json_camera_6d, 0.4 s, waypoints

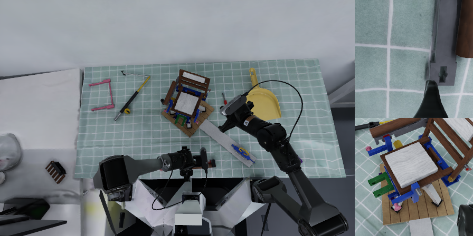R 168 -31 810, -45 -36 82, 76 -63 14, 0. L 41 214 998, 6 30 95, 7 95 -31, 46. Camera 1062, -6 -30 -95
{"right": {"position": [0.168, -0.031, 0.810], "rotation": [-0.471, -0.686, -0.555, 0.762, -0.633, 0.136], "gripper": 0.000}, "left": {"position": [0.041, 0.214, 0.998], "rotation": [0.996, -0.080, -0.034, 0.066, 0.950, -0.306], "gripper": 0.046}}

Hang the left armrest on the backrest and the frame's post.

{"right": {"position": [0.169, -0.031, 0.810], "rotation": [-0.471, -0.686, -0.554, 0.762, -0.633, 0.135], "gripper": 0.000}, "left": {"position": [0.042, 0.214, 1.028], "rotation": [0.996, -0.085, -0.032, 0.070, 0.947, -0.313], "gripper": 0.047}}
